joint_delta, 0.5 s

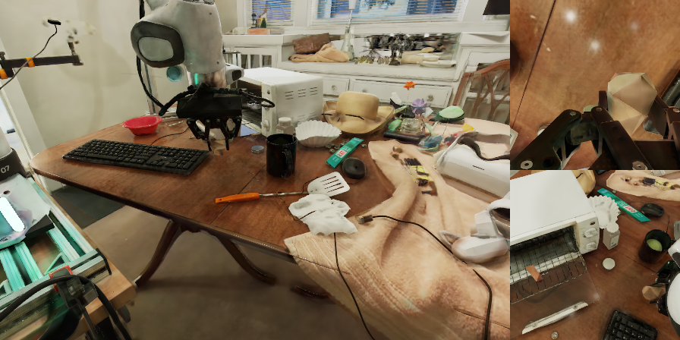R joints -14 8 -4 -148 41 161 -98, 442 -143 77, 19 14 -97, -66 75 -2, 39. Camera 12 -657 353, 66 59 -47, 66 -75 -2

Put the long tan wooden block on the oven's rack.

R553468506525394481766461
